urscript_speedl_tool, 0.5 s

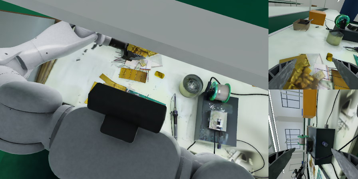R 331 735 -77, 21 25 95, -2 97 -25, 82. L 37 756 382, 88 47 -10, -3 -15 -99, 83. Camera 834, 0 96 26, 100 0 0

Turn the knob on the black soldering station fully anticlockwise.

speedl(in_tool([0.000, 0.000, 0.000, 0.00, 0.00, 0.00]), a=5) # right
rq_move(2) # right
speedl(in_tool([0.022, 0.081, 0.082, -0.29, -0.31, 0.39]), a=5) # left
rq_move(0) # left
